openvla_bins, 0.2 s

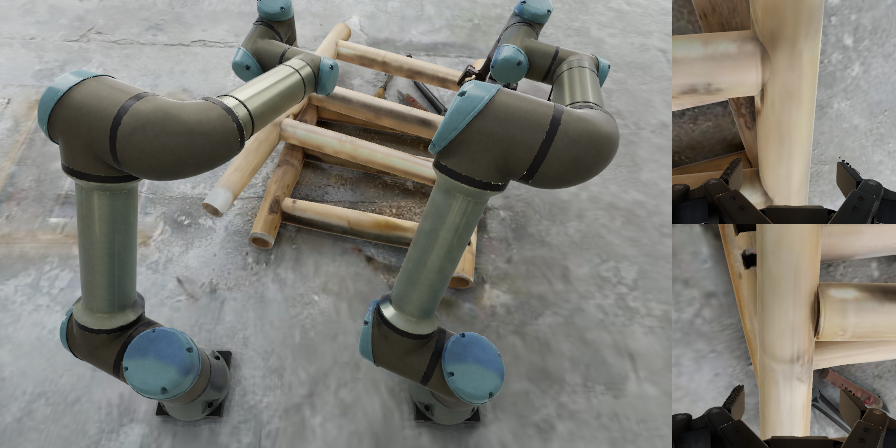R 402 -349 1141, -9 37 93, -92 -38 6, 87. L -132 -386 1140, -1 25 97, -90 -42 10, 87. Camera 952, 2 -52 -85

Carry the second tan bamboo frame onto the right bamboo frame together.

128 129 129 128 128 128 254 128 128 128 128 128 128 255
